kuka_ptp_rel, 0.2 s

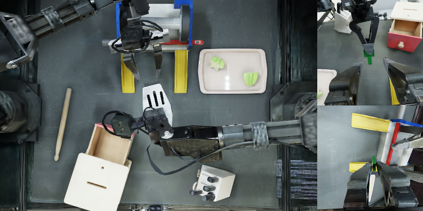R joints 7 18 -4 -34 70 5, 54 6 155, 52 19 -83, 82 18 55, 5. L joints 36 33 -14 -57 100 123, 98 21 166, -88 -19 -44, -17 98 -10, 41. Camera -1 1 854, 3 -1 -100, 1 -100 1

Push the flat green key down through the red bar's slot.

R: GRIP(0.0)
L: PTP_REL {A1 0.47, A2 -4.29, A3 6.25, A4 1.94, A5 -0.44, A6 0.90}
L: GRIP(42.3)
